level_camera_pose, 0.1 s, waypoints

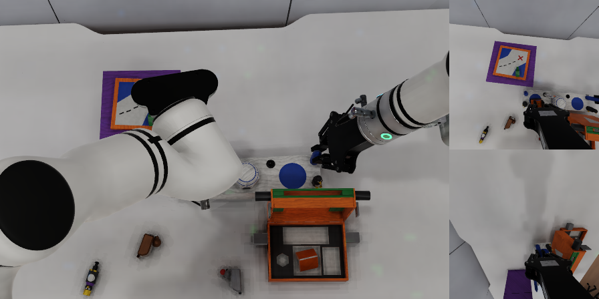R 141 854 273, -42 91 -2, 5 0 -100, 13. L -36 856 237, -2 99 16, 99 0 15, 17. Camera 931, 0 95 31, 100 0 0
R535713318458591498505500400013 L491714309498599516599500515017

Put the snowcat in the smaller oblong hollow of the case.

R535713318458591498505499400000 L495696306501599517600500498000
